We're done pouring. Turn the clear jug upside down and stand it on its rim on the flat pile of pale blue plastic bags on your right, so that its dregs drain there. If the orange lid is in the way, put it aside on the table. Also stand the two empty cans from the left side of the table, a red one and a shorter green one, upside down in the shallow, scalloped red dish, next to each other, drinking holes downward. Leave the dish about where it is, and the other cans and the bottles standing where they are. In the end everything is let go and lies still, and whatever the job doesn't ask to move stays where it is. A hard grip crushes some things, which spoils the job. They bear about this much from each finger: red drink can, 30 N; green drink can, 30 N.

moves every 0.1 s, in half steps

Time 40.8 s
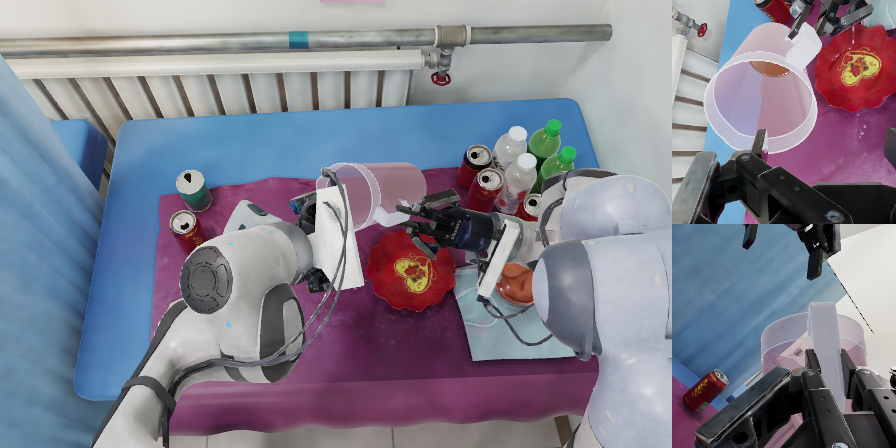C564 R526711359405469508530426560019e581632294 L501701344539576552520548414088e438628204

L477514501499490504500
L479512503499490504500
L479512503500490502500
L479510503500490502500
L481510504500490502500
L481510504500490502500
L481510504500490502500
L481510504500490502500
L481510504500492502500
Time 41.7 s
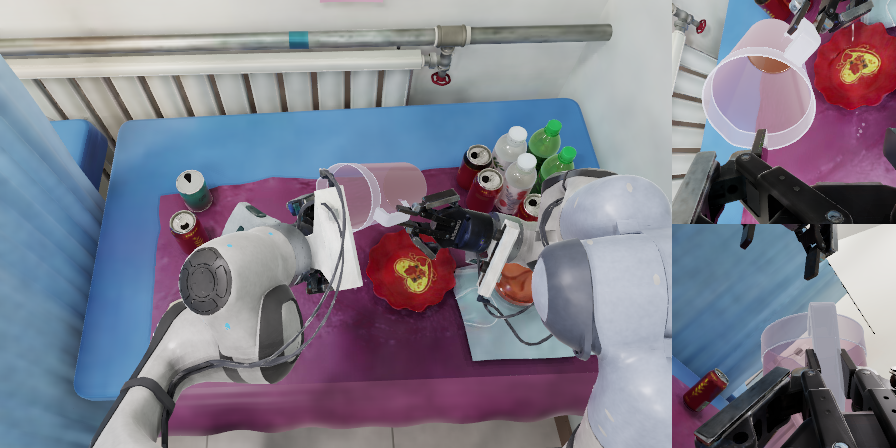C564 R526712359405469508530426561019e581632295 L500702344538577551521547414088e438628204

L483508504499492504500
L489504502501494502500
L494502501
L496502499
L496500499
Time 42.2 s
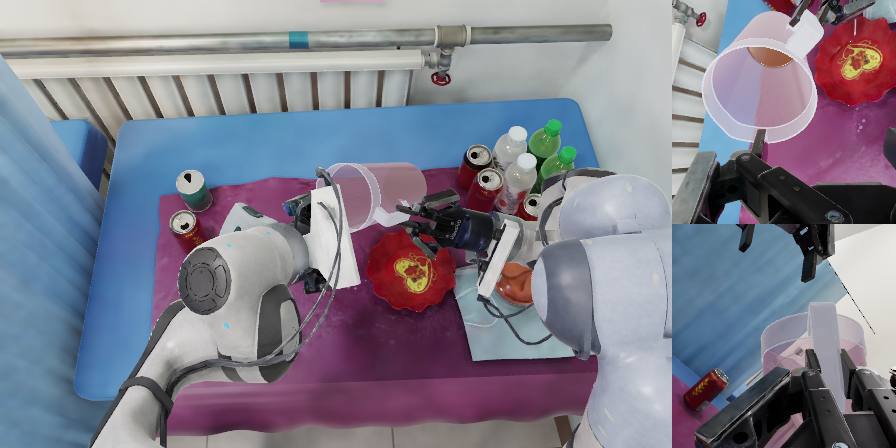C564 R526712359405469508529426561019e581632295 L499702344537577552522546414088e438628204

L496500501
L494500501
L494500501
L494500501
L496498501
L496498501
L496498501
R510498494497498495490 L485498513496496509500
R519498488494498488490 L474498523489496514500
R539496480488498479490 L462496538479494522500
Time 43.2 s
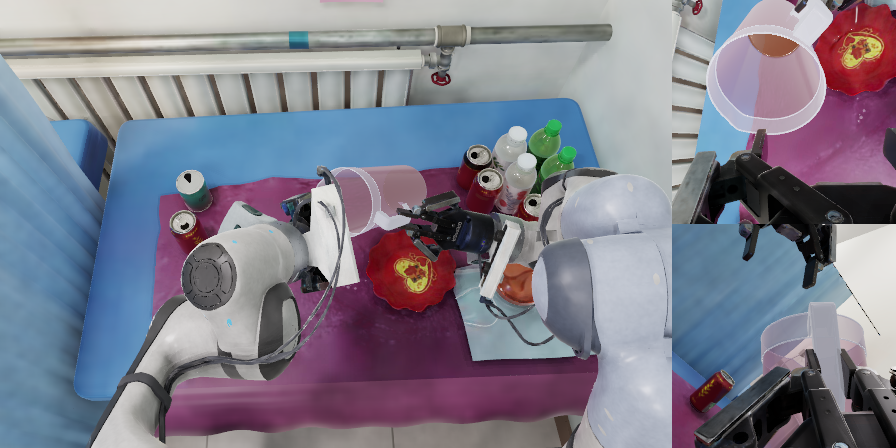C564 R527713357404471506526426562019e582631293 L496704345532580550522545413088e441628205

R557492474484500470490 L459490552471494526500
R573480468480500461490 L460490567465494529500
R584470458479502456490 L464494576462494530500
R562464465484506470490 L485500566469496517500
R558462462484508470490 L485508574468496515500
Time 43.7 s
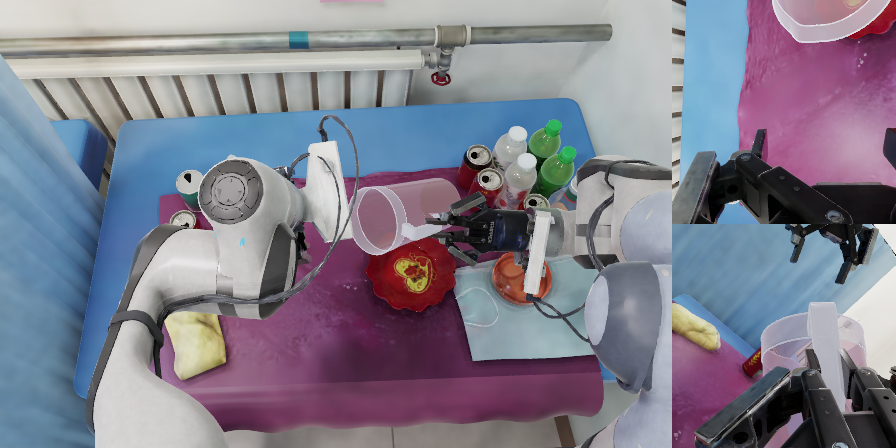C564 R540714353400496503505429570019e590624280 L484702352512592537519534408088e452625213

R557472456483506467490 L478514579465498519500
R545484463486506474490 L485512566470498514500
R544480469487508476490 L482514576473498510500
R544484471485508476490 L475520580475498509500
R548488470484506472490 L466526584475498511500
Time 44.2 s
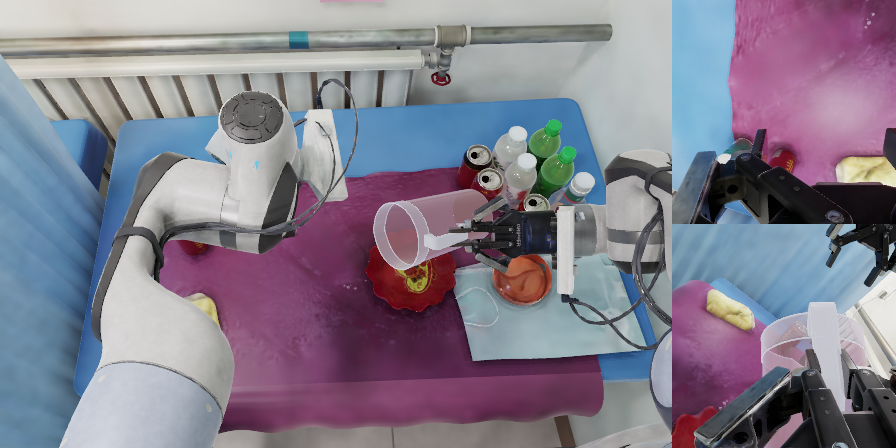C564 R550714348401516502491436577019e598619263 L476704362497597523519523404088e453620232

R550486473484508470490 L465532588475496511500
R549484474486510470490 L467538591477496509500
R547484474486510470490 L468544593478496507500
R527482480492508482490 L485534573483498502500
R525486481492510482490 L484540570483498502500
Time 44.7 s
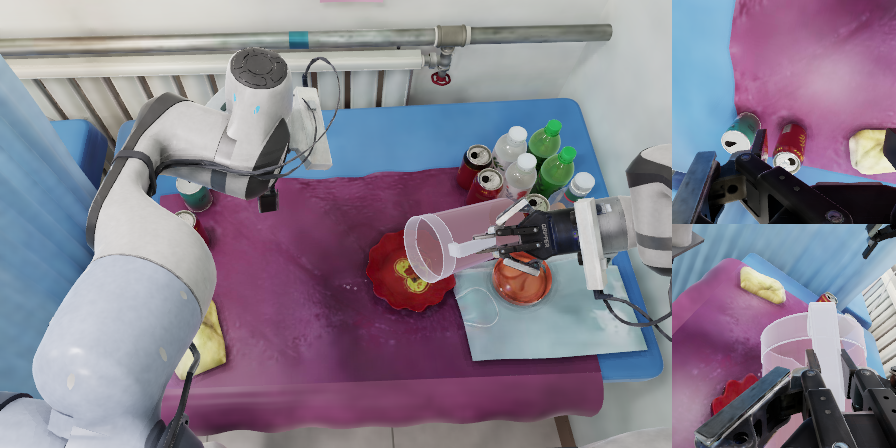C564 R560713344406534500481446582019e603618251 L466710374486598512521515403088e448619252

R527492482491510477490 L480544569485498505500
R536498480488510471490 L473550574484498509500
R524492485492508480490 L486540562487500503500
R524488487492510480490 L485550564487498503500
R528492486491510475490 L480556567488498507500
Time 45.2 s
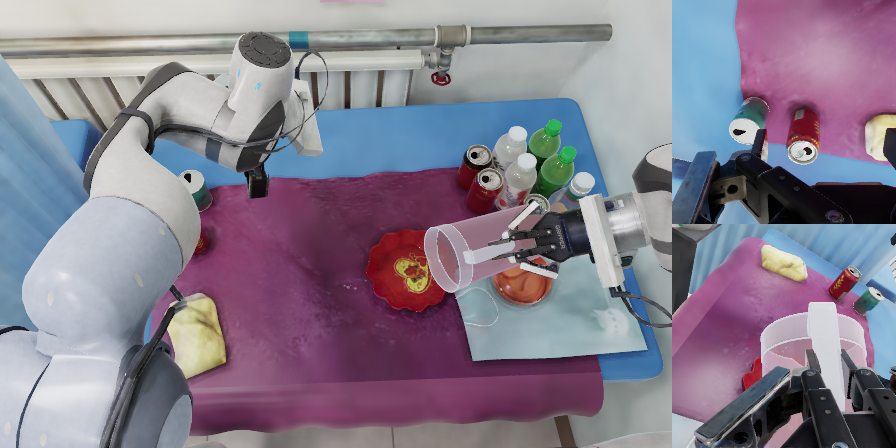C564 R567715342413549498474456586019e604619244 L458716383477597507522512403088e442621267

R536496488490512471490 L471564571487496511500
R525490491495510478490 L486554558488498506500
R526488494495512478490 L490562561486498507500
R530490495494512474490 L486568562485496513500
R534494494492512472490 L480574567483496519500
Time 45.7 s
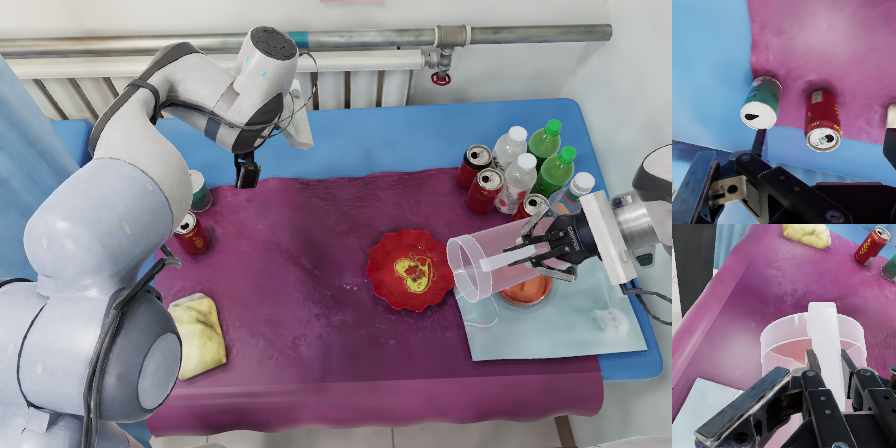C564 R575716339422563496469467589019e603619238 L449723391466594502524510403088e437626281

R540494495492514465490 L480584569480496524500
R544496496492514463490 L479594571477494528500
R535494498495514468490 L488586561480496524500
R537496498496514466490 L488590561480494526500
R541500499495516462490 L484592560479494530500
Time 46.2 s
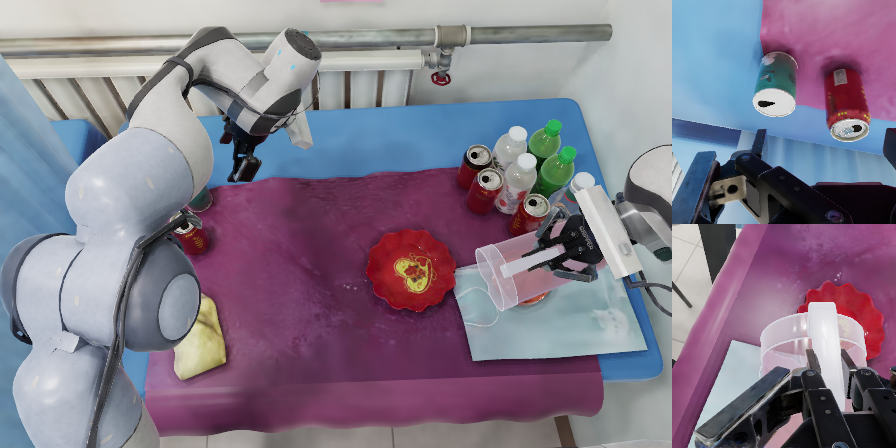C564 R584719338439579494467482593019e600620234 L442734400448585492525507404088e438639299

R531498501497514470490 L488576551482496525500
R533500501497516469490 L488584553482496527500
R537504500498516463490 L483588554479494530500
R530500503499514469490 L488576544482494525500
R530502503499516467490 L485588540482496523500
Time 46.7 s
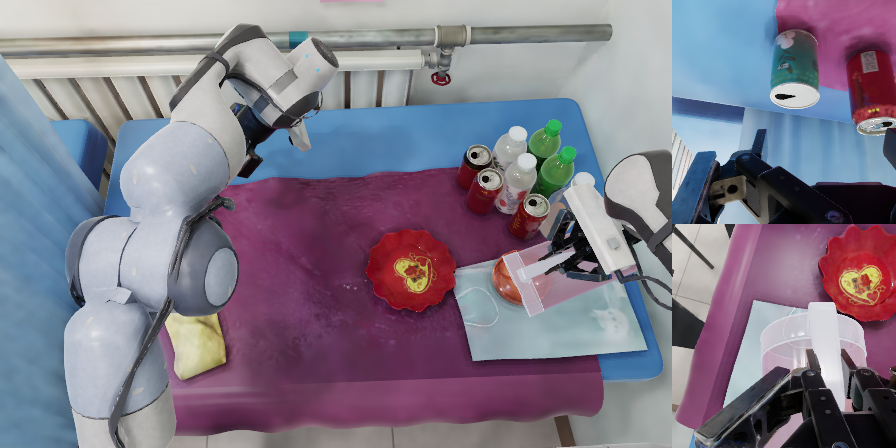C564 R592722337457590492470495595019e597620232 L436743408433572484528505404088e444655312

R534506502501516461490 L475596535482498523500
R541514501500518455490 L466592521484498517500
R541516501501520453490 L463588510485500511500
R537522498503520451490 L471574501487502503500
R537524498503520451490 L478558497490502500500
